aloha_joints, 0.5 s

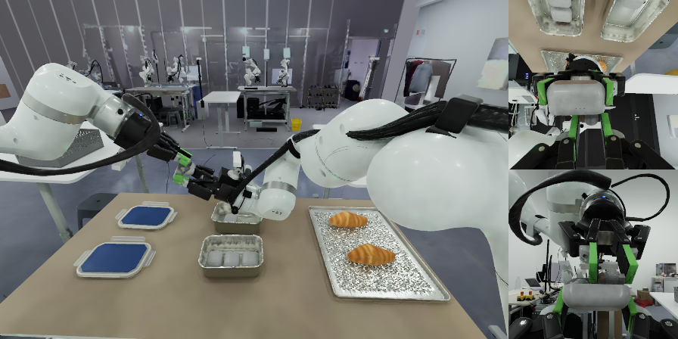R joints 41 26 -8 -111 129 85 -139, 463 165 295, -12 89 44, 99 13 0, 60. L joints -17 -18 6 -126 -54 116 -86, 480 148 331, 10 -78 -61, 99 14 -2, 23. Camera -83 -43 575, 90 0 -44, 1 -100 1
[-0.288, -0.312, 0.097, -2.200, -0.949, 2.022, -1.508, 0.28, 0.717, 0.457, -0.139, -1.940, 2.251, 1.491, -2.428, 0.72]

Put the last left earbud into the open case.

[-0.287, -0.329, 0.090, -2.211, -0.949, 2.029, -1.507, 0.76, 0.718, 0.455, -0.139, -1.942, 2.250, 1.490, -2.429, 0.23]
